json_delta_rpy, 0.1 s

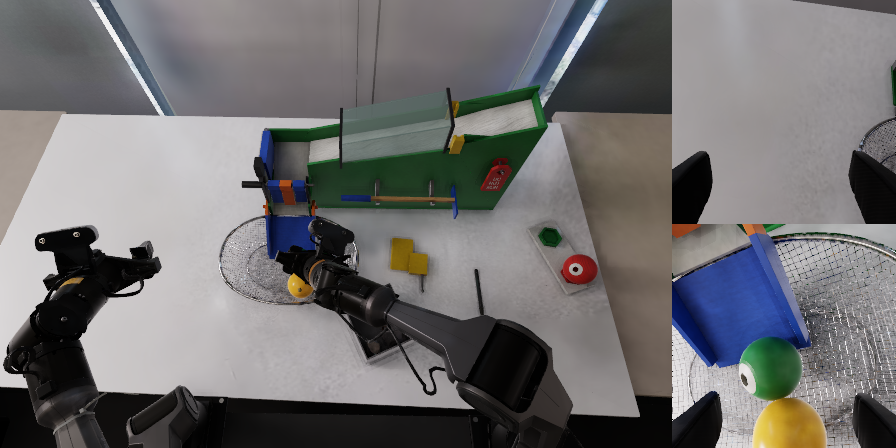R 303 86 108, 48 26 -83, -15 -92 -37, 75. L 243 391 266, 75 17 -64, 22 -97 0, 81. Camera 3 0 875, 46 5 -89, 6 -100 -2

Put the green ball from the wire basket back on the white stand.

{"right": {"position": {"x": -0.2, "y": 2.3, "z": -1.4}, "rotation": {"roll": -0.8, "pitch": -0.3, "yaw": 0.3}}}
